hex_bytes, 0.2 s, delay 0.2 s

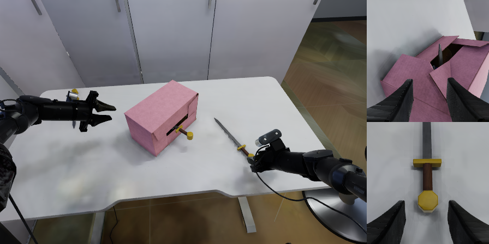R 246 566 330, -28 79 55, 89 0 46, 41. L -258 475 453, 64 58 50, 44 -81 38, 33. Camera 607, 0 76 65, 100 0 0

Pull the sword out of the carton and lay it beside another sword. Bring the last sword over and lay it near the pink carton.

A437027D28B180F73A93F98A6928249FE8C893EA89
